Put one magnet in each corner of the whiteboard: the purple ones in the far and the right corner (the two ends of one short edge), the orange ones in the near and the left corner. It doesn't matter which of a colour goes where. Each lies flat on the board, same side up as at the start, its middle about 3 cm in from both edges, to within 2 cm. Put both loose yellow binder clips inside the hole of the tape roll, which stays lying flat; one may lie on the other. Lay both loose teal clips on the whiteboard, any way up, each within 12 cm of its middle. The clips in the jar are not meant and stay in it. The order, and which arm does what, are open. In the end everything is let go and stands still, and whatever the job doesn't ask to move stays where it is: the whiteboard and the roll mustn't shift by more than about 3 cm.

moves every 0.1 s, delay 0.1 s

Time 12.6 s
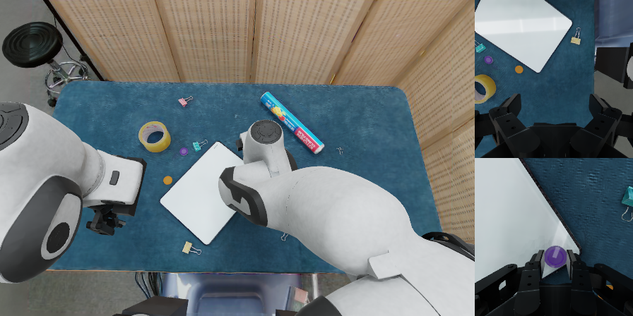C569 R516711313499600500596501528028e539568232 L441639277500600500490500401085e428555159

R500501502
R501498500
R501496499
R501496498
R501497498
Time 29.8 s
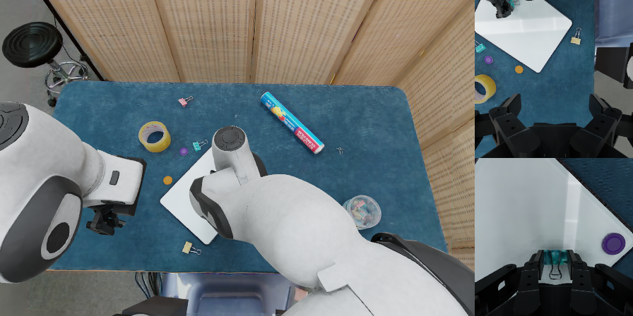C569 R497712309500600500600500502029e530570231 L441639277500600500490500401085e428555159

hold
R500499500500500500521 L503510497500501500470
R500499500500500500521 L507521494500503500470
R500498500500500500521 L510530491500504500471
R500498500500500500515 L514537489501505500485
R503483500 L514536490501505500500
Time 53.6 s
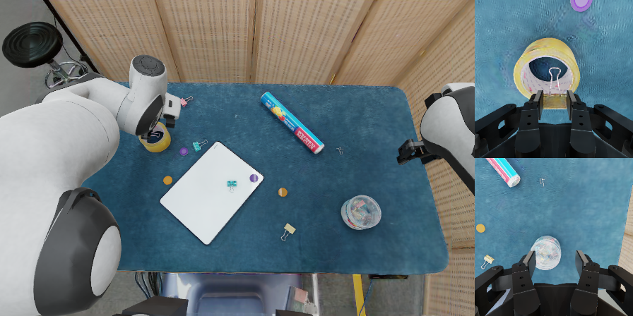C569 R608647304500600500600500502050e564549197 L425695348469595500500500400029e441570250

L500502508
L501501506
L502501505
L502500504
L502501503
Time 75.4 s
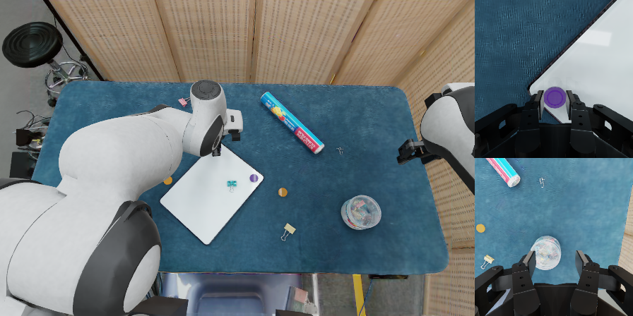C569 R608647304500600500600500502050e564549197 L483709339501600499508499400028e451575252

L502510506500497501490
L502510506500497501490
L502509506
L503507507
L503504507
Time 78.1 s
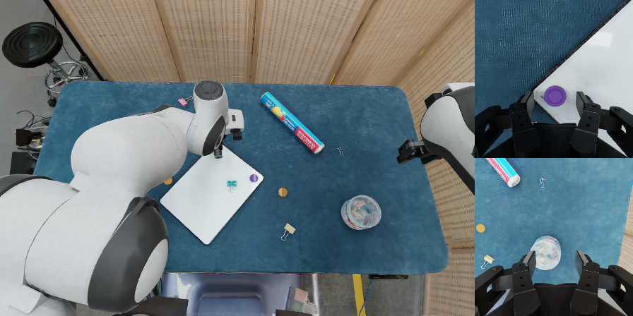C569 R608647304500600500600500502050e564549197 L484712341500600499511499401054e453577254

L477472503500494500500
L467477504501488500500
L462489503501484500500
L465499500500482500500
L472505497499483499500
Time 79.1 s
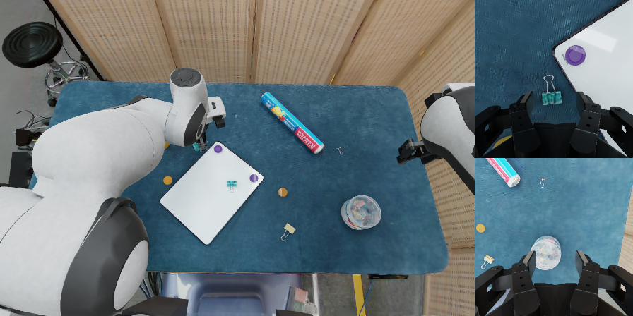C569 R608647304500600500600500502050e564549197 L469704344497600499531500405054e448573251

L490506499500490497500
L490506500501490498500
L491507500501491498500
L494506499501492498500
L497506499501494497500
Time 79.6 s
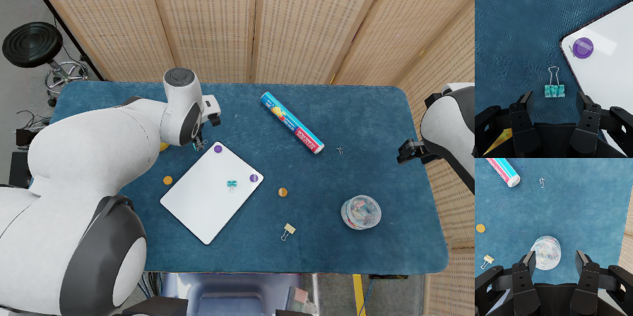C569 R608647304500600500600500502050e564549197 L465705344497600499538500407054e448573251

L499506499501495497500
L500505500501496497500
L500505500501496498500
L500505500501496498500
L500505500501497498500
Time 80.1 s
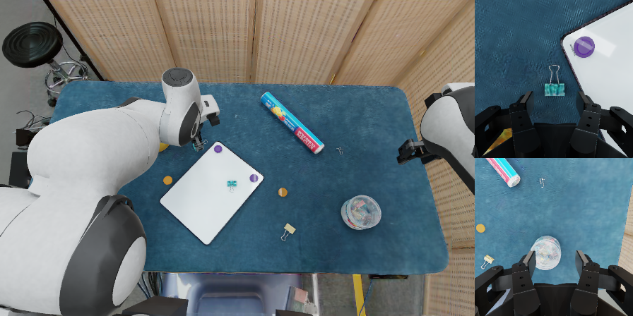C569 R608647304500600500600500502050e564549197 L465705344498600499540499408054e447573251

L500504501
L500503501
L500502501
L500501502
hold
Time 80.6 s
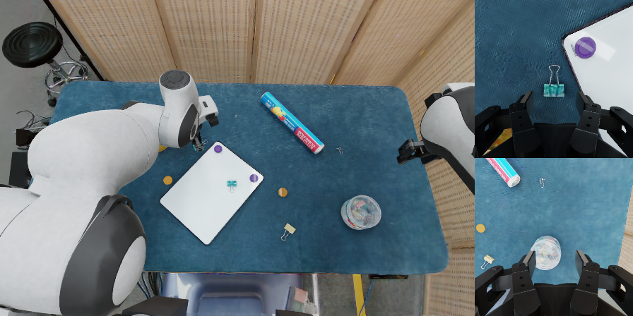C569 R608647304500600500600500502050e564549197 L465706344500600499542500409054e447573252

hold
hold
hold
hold
hold
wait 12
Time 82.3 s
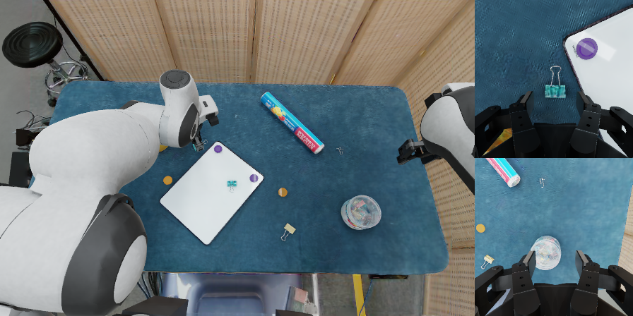C569 R608647304500600500600500502050e564549197 L465706344500600500542500409054e447573252

hold
L500505499
L501510500
L501513500
L501514501
L502513502
L502511502
L502510502
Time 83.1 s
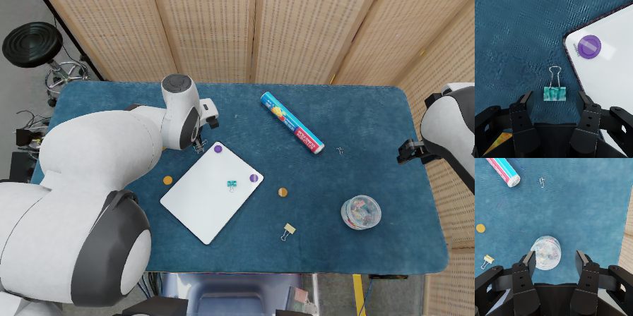C569 R608647304500600500600500502050e564549197 L464710344499600499542499409054e448575254

L503508502
L503505502
L503502502
L503500501
L503500501
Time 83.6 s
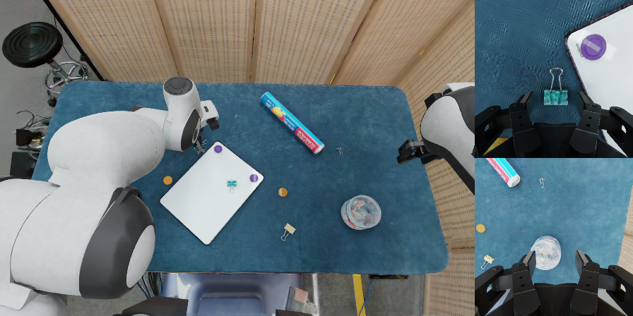C569 R608647304500600500600500502050e564549197 L464713344499600499542499409054e448577255

L502500500
L502500500
hold
hold
hold
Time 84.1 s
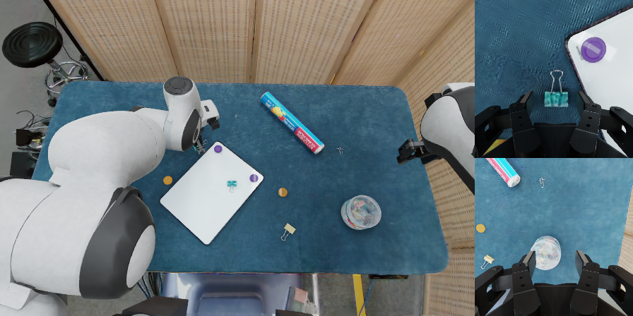C569 R608647304500600500600500502050e564549197 L465713345500600499542500409054e448577255

hold
hold
L500500499500500500460
L500500499500500500460
L500499499500500500460
L500499499500500500461
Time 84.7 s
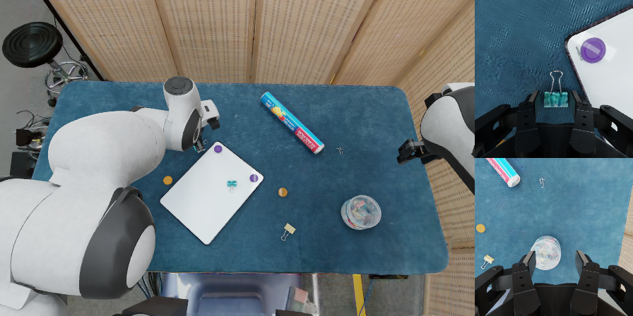C569 R608647304500600500600500502050e564549197 L465713345500600500542500409034e448577255

L499499499500500500472
L499499499500500500472
L500485493500500500472
L502472488
L504468477500498500490
L505466466500496500490
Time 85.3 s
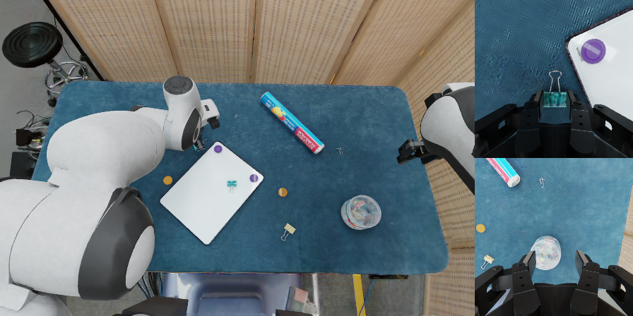C569 R608647304500600500600500502050e564549197 L466711345500600500542500409029e448576254

L505470454499494501490
L506476447498493501490
L506481445499492501490
L506485445500491501490
L505487446500491501490
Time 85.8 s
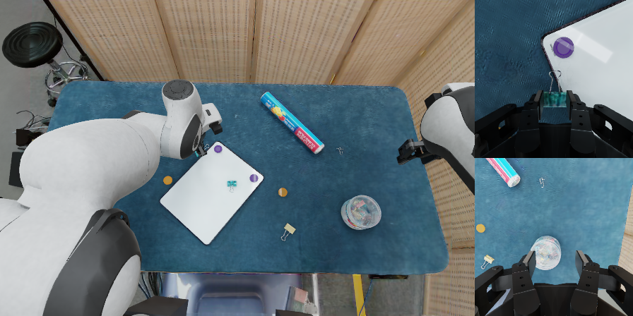C569 R608647304500600500600500502050e564549197 L468705335501600499546499411029e448569247

L504489447500491501490
L503490448500491501490
L503491449501491501490
L502495451501491501490
L502497455501492501490
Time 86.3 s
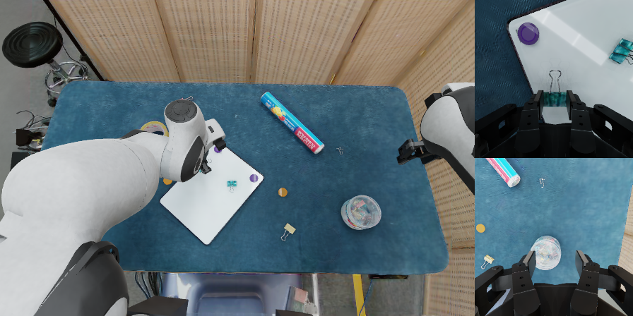C569 R608647304500600500600500502050e564549197 L471705320501600499552499415029e448563240

L501498461500493501490
L499500470500494501490
L498502477501495501490
L498502482501496501490
L498503484501496501490
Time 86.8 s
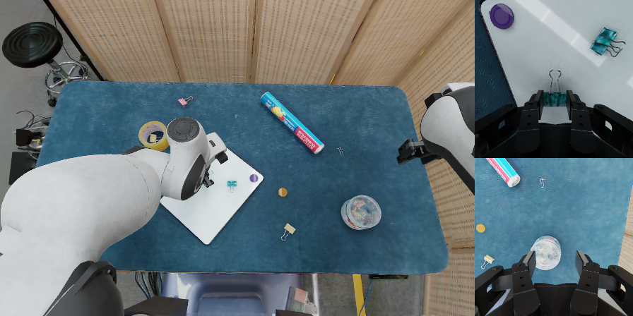C569 R608647304500600500600500502050e564549197 L472708312501600499556499417029e449561237

L499504485500497501490
L499505486500497501490
L500504488500497501490
L500505490500497501490
L500506491500497501490
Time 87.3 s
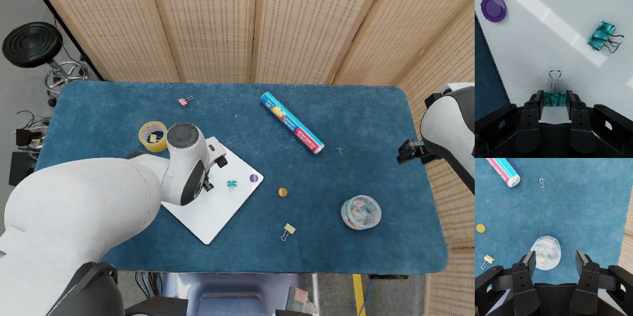C569 R608647304500600500600500502050e564549197 L472709309501600499557499418029e449561237

L500505492500497501490
L500504492500497501490
L500503493
L500503493
L500502493
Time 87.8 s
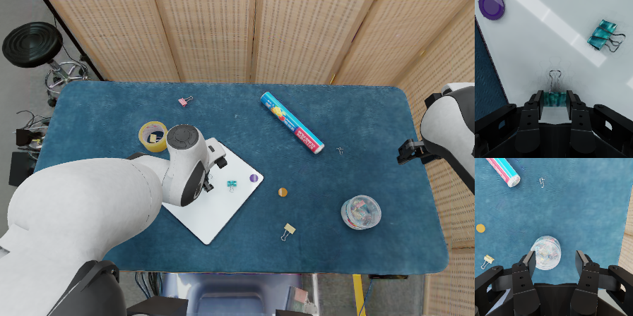C569 R608647304500600500600500502050e564549197 L472710309501600499557499418029e449561237

L500502493
L500501495
L499500497
hold
L499498501
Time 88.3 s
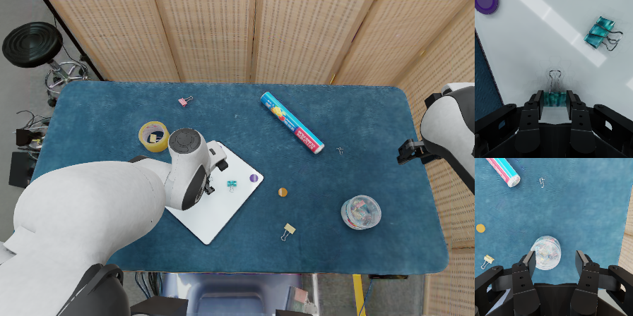C569 R608647304500600500600500502050e564549197 L472711307500600499559500419029e450561236

L499498501
L500498501
L501498500
hold
hold
hold
L501498500
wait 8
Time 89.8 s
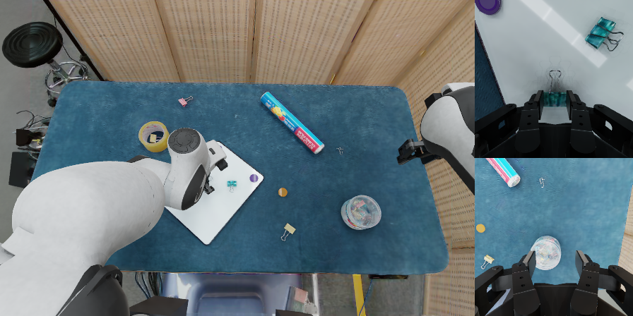C569 R608647304500600500600500502050e564549197 L472711307500600500559500419029e450561236

hold
hold
L499500499500500500516
L499500499500500500516
L499499499500500500516
L499499499500500500511
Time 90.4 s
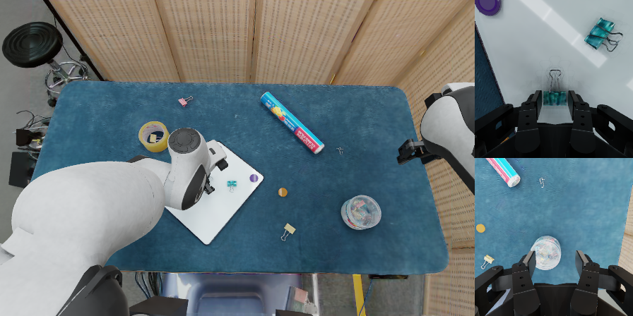C569 R608647304500600500600500502050e564549197 L472710307500600500559500419040e450561236

L505486499
L510473499
L520471497
L529473496500498501500
L534481496
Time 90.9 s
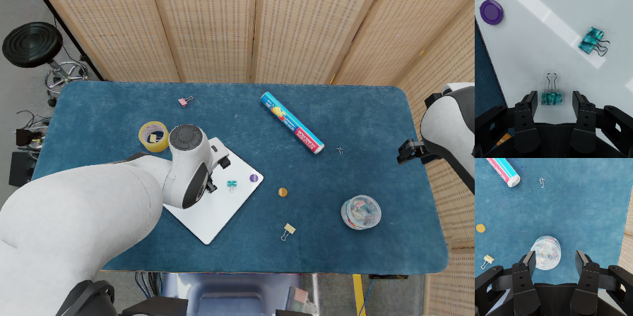C569 R608647304500600500600500502050e564549197 L475705307501600500559499419045e449559233

L536489496499498502500
L536495498499498502500
L535498501499497502500
L535499503500497502500
L535501504500497502500
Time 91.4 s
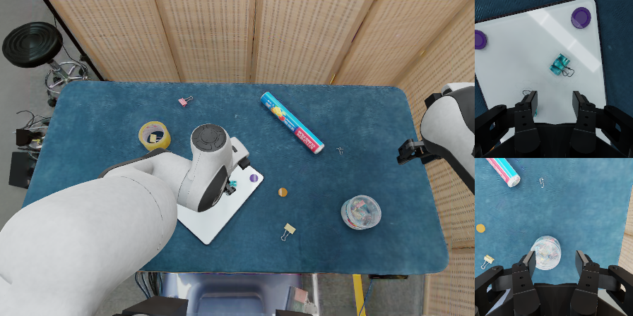C569 R608647304500600500600500502050e564549197 L489700304502600500562499421045e452557228

L536504505500497502500
L537508505499497503500
L537511506499497503500
L538514507499498503500
L539515508499498503500
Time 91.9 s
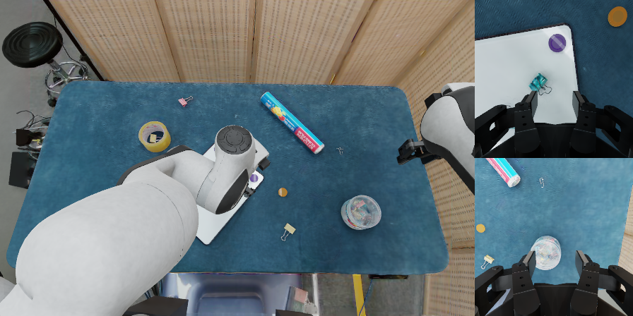C569 R608647304500600500600500502050e564549197 L502697302502600500565499424045e455558227

L539516508499498503500
L539516508500497503500
L539516508500497503500
L539518508500497503500
L539519508500497503500
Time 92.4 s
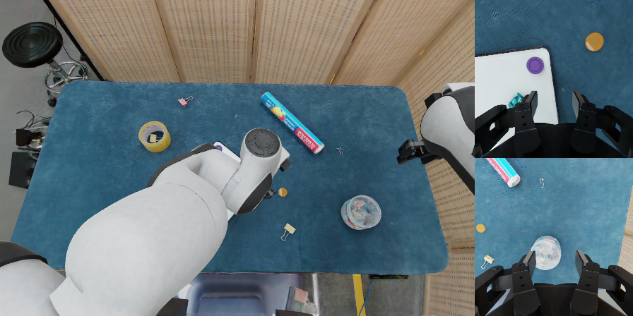C569 R608647304500600500600500502050e564549197 L516699301503600500567498426045e461561229

L539521508500497503500
L539523508500497503500
L528520509500498503500
L526520509500499503500
L523519509500499503500
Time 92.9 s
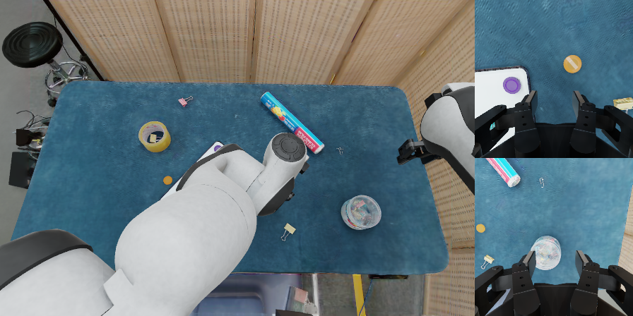C569 R608647304500600500600500502050e564549197 L529702299502600500570498428045e468565231

L522518509500498503500
L518516509500499503500
L517516508500499503500
L515515508500499503500
L514515508500499503500
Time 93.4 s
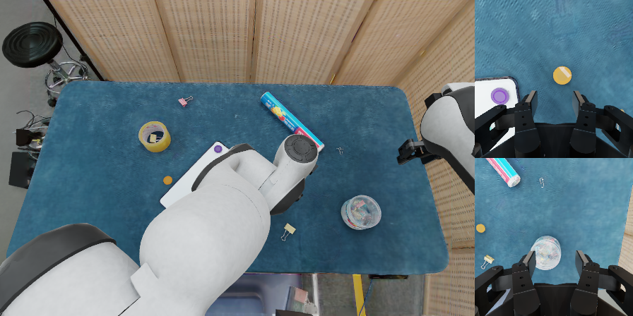C569 R608647304500600500600500502050e564549197 L535704299502600500571498429045e471568232

L514515508
L514515508
L514515508
L513515507
L510514507
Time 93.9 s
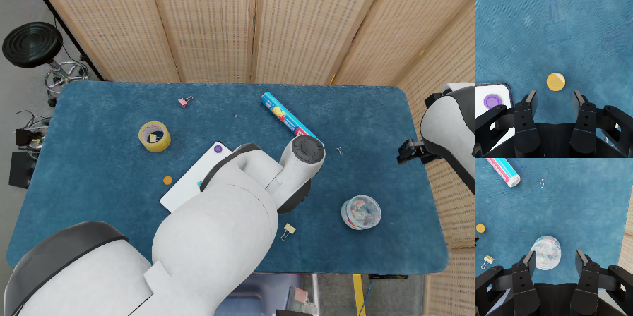C569 R608647304500600500600500502050e564549197 L538705299502600499571498430045e473570233

L507514508
L505513508
L504512508
L503512508
L503511508
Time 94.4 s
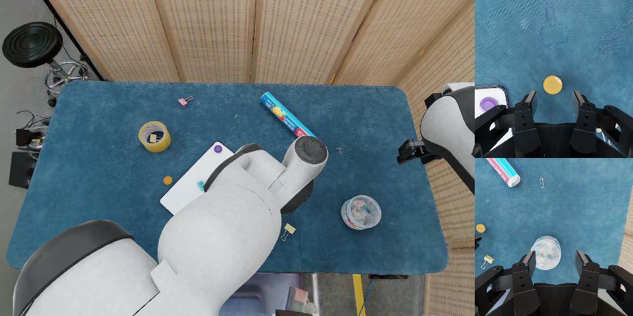C569 R608647304500600500600500502050e564549197 L540705299502600499571498430045e474571233

L503511507
L503509506
L502505504
L500501502
L499497500
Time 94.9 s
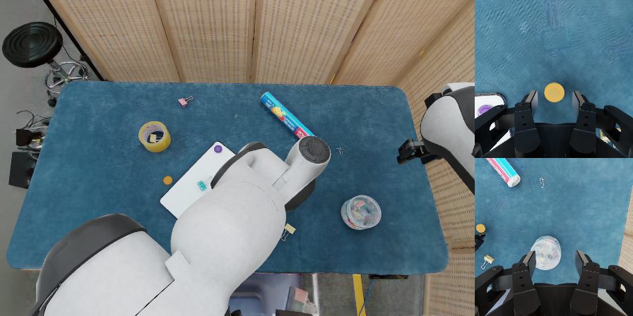C569 R608647304500600500600500502050e564549197 L541709301500600499571500430045e476574235

L498495499
L498496499
L497496498
L498496498
L498496498
L498496497
L498496497
L498497497
L497498498
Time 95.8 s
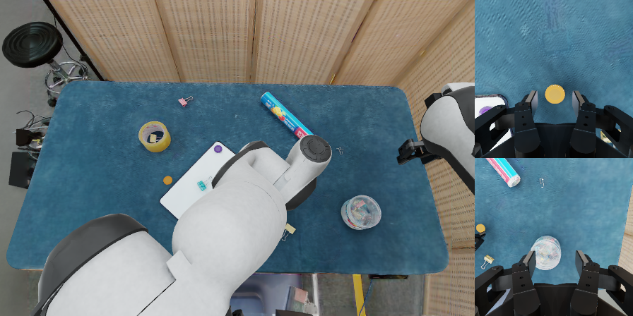C569 R608647304500600500600500502050e564549197 L541708302500600500571500430045e476574235

L497500498
L497501498
L498501498
hold
hold
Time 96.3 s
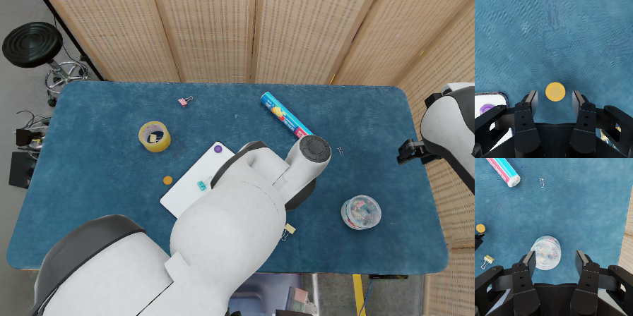C569 R608647304500600500600500502050e564549197 L540708301499600499571500430045e476574235

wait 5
L501506500
L501510500
L502513501
L502515501
L503517502
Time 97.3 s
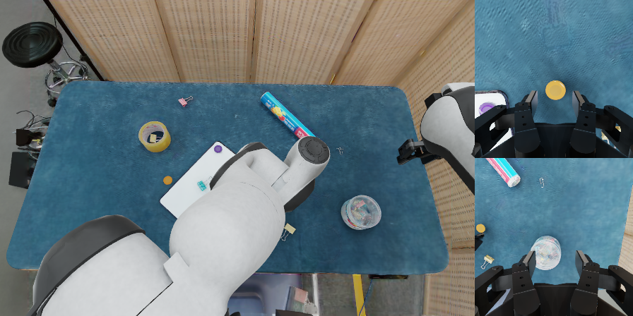C569 R608647304500600500600500502050e564549197 L540709301499600499571500430045e476574235

L504519503
L505518503
L505517504
L505515503
L505514503
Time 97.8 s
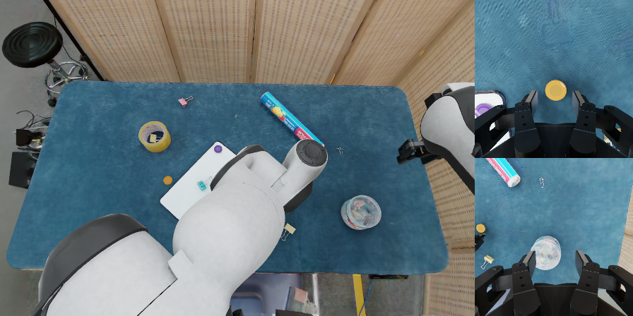C569 R608647304500600500600500502050e564549197 L539711300499600499571500430045e477574235

L505513503
L505512503
L505512503
L505511503
L505511503
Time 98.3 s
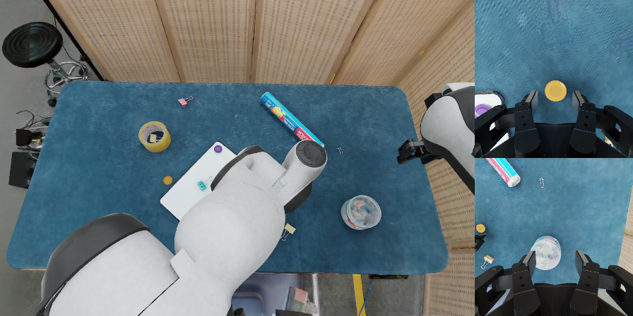C569 R608647304500600500600500502050e564549197 L539712300499600500571500430045e477575236

L504510503
L504508503
L505504504
L505500504
L505498503
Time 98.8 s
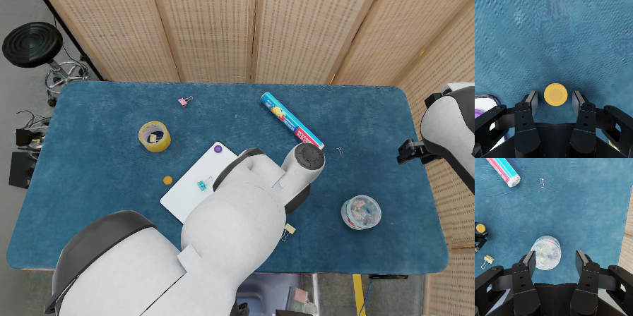C569 R608647304500600500600500502050e564549197 L539715300499600500571501430045e478577237

L503497501
hold
L499499498
L498500498
L498500498
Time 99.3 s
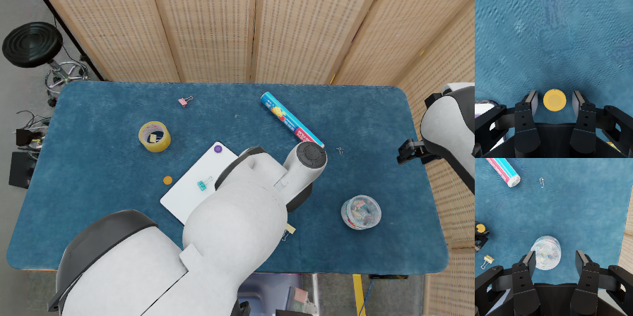C569 R608647304500600500600500502050e564549197 L541715301500600501571500430045e478577237

L498500498
L498500499
hold
hold
hold
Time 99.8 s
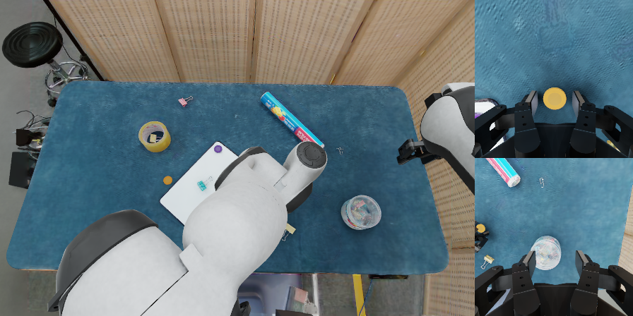C569 R608647304500600500600500502050e564549197 L540715301499600500571500430045e478577237

L499498500500499500460
L499498500500499500460
L499497500500499500460
L499497500500499500470
L494484498500499500472
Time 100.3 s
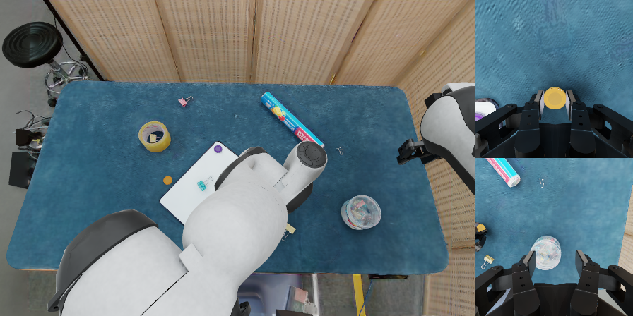C569 R608647304500600500600500502050e564549197 L541715301500600500571500430028e478577237

L489470495500499500472
L480466489500500500472
L471465484
L462471478
L457477473
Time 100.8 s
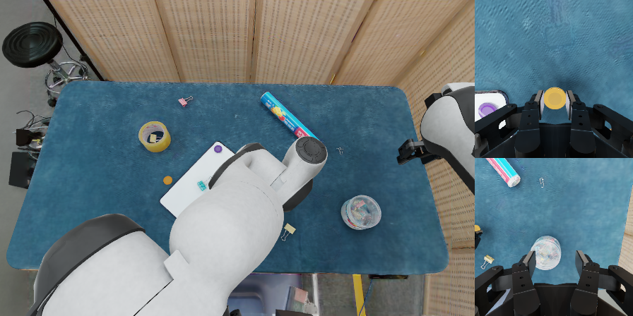C569 R608647304500600500600500502050e564549197 L538709300500600499572500431028e475573235

L455481472
L456483473
L457485474502502499490
L457486475502502498490
L457488474502503498490
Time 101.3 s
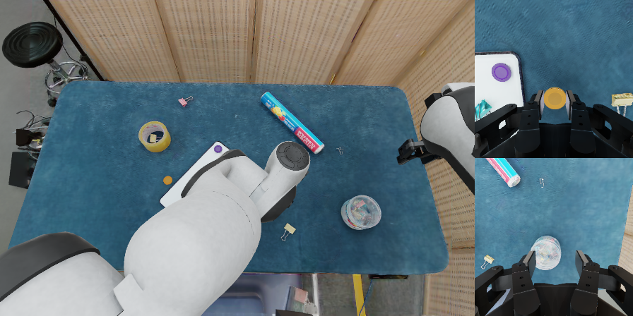C569 R608647304500600500600500502050e564549197 L525704293498600498573500432028e468565229

L457489474502503498490
L458490474503503498490
L458490474503502498490
L458491474503503498490
L458491474502503498490
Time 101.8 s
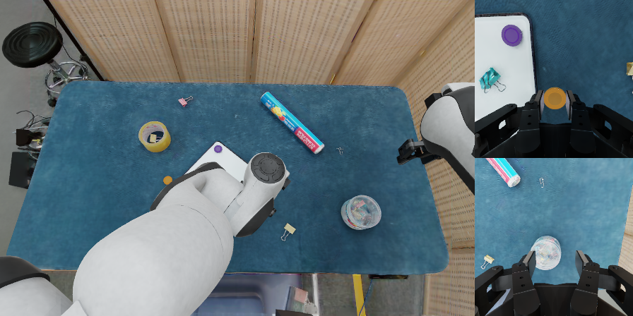C569 R608647304500600500600500502050e564549197 L513703287498600498574500432028e461559225

L458491475502503498490
L458491475502503498490
L459492475503503498490
L459494475503503498490
L460496474503503498490
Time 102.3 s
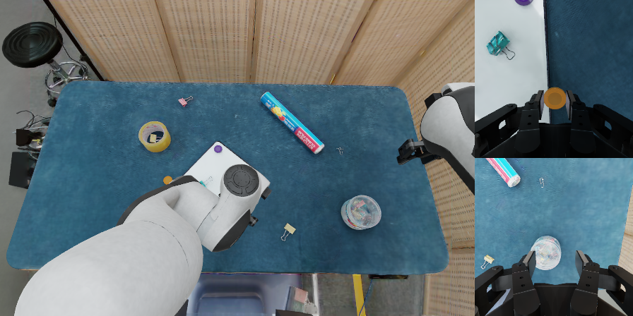C569 R608647304500600500600500502050e564549197 L500703280498600497574499432028e454555220

L459498474503503499490
L460499475503503499490
L460500475503504499490
L462501477503504499490
L465502479503504499490
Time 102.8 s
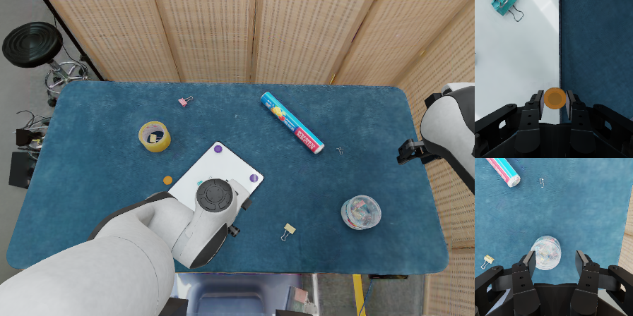C569 R608647304500600500600500502050e564549197 L487705273499600497574499433028e449552217

L471501482503504499490
L478504486503505499490
L484505489503505498490
L488506491503505498490
L490507492503504499490
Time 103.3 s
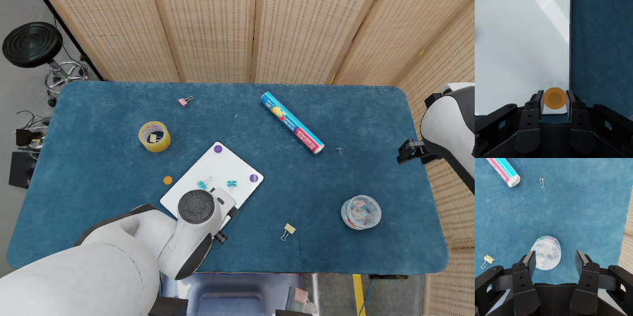C569 R608647304500600500600500502050e564549197 L479707269499600498574499433028e447552216

L492508493502503499490
L492510493502503499490
L493510494502503499490
L494511495502503499490
L495512495
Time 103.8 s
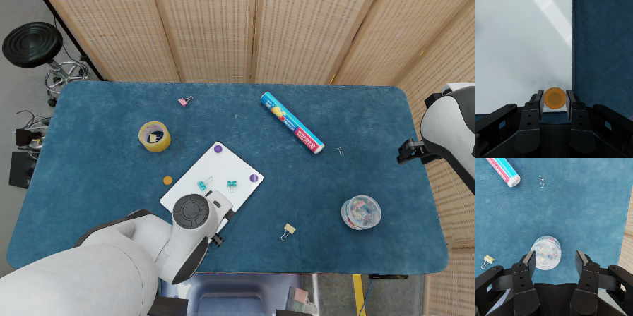C569 R608647304500600500600500502050e564549197 L478709268499600499573500432028e448552217

L496510495
L497508496
L497506496
L497505496
L497504497
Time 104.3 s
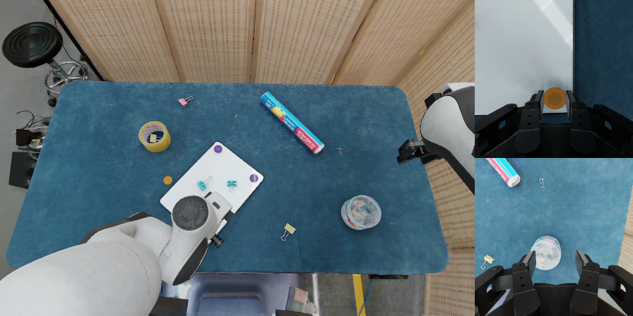C569 R608647304500600500600500502050e564549197 L477710268499600499573500432028e449552218

L497504497
L497504496
L498504496
L499502497
hold
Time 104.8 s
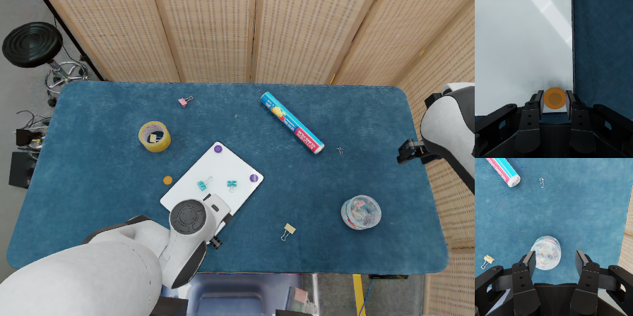C569 R608647304500600500600500502050e564549197 L476711267500600500572500430028e449553219

hold
hold
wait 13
L500499501500499500524
L500499501499499500524
L500498500499499500524
